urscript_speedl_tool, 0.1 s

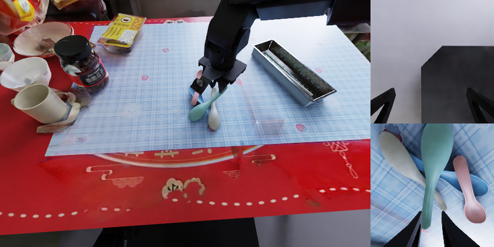R 92 362 332, 5 100 6, -75 0 66, 26. L -247 805 -4, 0 94 35, 100 0 1, 99. Base. Camera 422, -1 86 50, 100 1 0

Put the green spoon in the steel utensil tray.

speedl(in_tool([0.013, -0.020, 0.044, 0.11, 0.01, 0.53]), a=5) # right
rq_move(184) # right
speedl(in_tool([0.000, 0.000, 0.000, 0.00, 0.00, 0.00]), a=5) # left
rq_move(2) # left
set_base([0.000, 0.000, 0.00])
